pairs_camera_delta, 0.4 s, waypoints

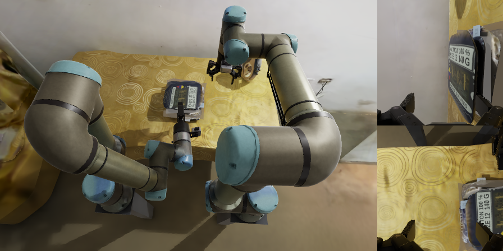R 155 -206 904, 0 51 86, -99 -13 8, 87. L -41 -82 981, -6 -76 65, -1 65 76, 88. Camera 974, 0 -49 -87

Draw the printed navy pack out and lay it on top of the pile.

done
